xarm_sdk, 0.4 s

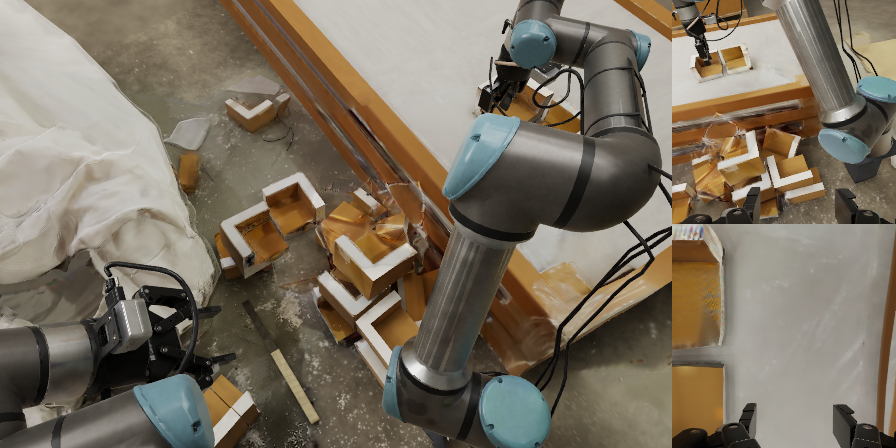R 471 -716 394, -1 8 -100, 2 100 8, 60. L 313 70 636, -12 -72 -68, -95 28 -13, 59. Camera 57 83 1257, 40 -32 -86, -62 -78 0
right.set_servo_cartesian([471.1, -715.7, 394.3, 175.1, -0.4, 179.1])
right.set_gripper_position(584)
left.set_servo_cartesian([313.0, 70.4, 635.6, -169.5, -46.1, -113.9])
left.set_gripper_position(576)

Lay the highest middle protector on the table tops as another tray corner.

right.set_servo_cartesian([508.4, -535.1, 364.2, 173.6, -1.8, 179.8])
right.set_gripper_position(579)
left.set_gripper_position(581)
